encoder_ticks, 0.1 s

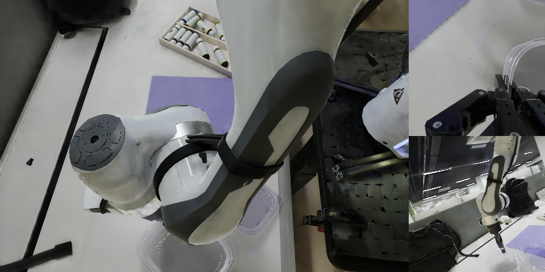R joints 14 36 10 -116 -1 149 -28, 525 249 58, -8 6 -99, -77 63 10, 7. Camera 422 350 668, 4 -44 -90, -100 -7 -1
2206,2462,2163,732,2032,3738,1728,7

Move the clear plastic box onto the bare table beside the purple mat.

2207,2478,2163,740,2037,3747,1733,0
